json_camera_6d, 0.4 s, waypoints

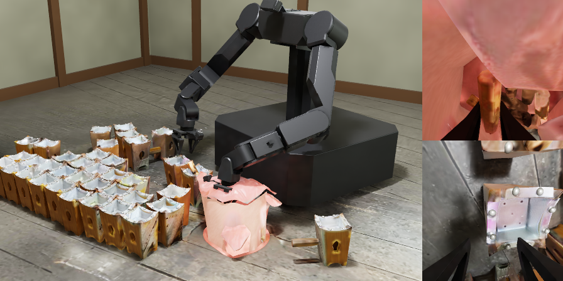R -108 44 2066, -10 97 24, -81 6 -58, 56. L 50 242 1747, -13 98 15, 57 -4 82, 22. Camera 916, 0 -94 -34
{"right": {"position": [-0.108, 0.044, 2.066], "rotation": [0.576, 0.254, -0.777, -0.811, 0.059, -0.582], "gripper": 0.056}, "left": {"position": [0.050, 0.242, 1.747], "rotation": [-0.808, -0.194, 0.557, 0.575, -0.045, 0.817], "gripper": 0.022}}

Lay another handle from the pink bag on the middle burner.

{"right": {"position": [-0.154, 0.027, 2.067], "rotation": [0.609, 0.262, -0.749, -0.767, -0.045, -0.640], "gripper": 0.056}, "left": {"position": [0.083, 0.154, 1.771], "rotation": [-0.804, -0.196, 0.561, 0.579, -0.048, 0.814], "gripper": 0.000}}
